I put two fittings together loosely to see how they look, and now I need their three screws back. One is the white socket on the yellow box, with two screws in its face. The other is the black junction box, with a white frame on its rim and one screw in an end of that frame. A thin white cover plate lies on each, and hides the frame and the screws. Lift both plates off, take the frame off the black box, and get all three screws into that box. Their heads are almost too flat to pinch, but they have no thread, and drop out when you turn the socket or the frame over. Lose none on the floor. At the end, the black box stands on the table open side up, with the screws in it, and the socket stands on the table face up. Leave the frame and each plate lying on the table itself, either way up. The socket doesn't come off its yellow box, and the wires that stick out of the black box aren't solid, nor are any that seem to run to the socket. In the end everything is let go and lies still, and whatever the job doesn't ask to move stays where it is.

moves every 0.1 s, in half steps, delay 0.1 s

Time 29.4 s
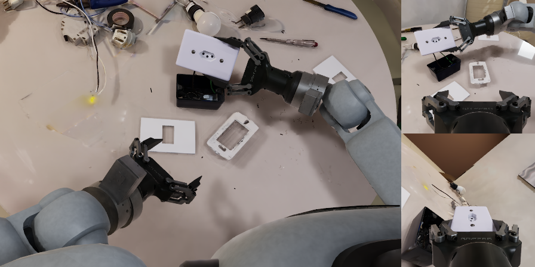C562 R536684387410514542516422560079e646667277 L526689331556554562574500433101e414617233

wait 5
R506510505544484483490
R511520507588466465490
R508526505598462464490
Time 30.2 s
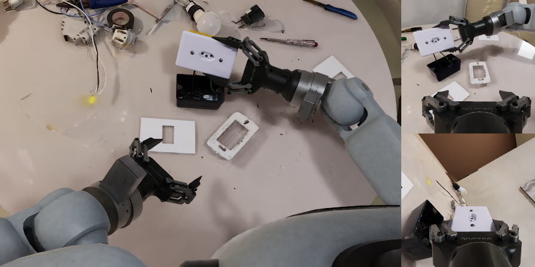C562 R537686387407512534496403524079e646665282 L526689331556554562574500433101e414617233

R496524500602462467490e534452576
R486530480610456467490e535444582
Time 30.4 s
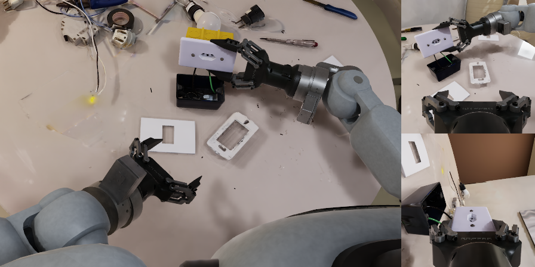C562 R536687388405512528485402491079e648662288 L526689331556554562574500433101e414617233

R485532472622452469490e525444583
R484534462630452472490e517454568
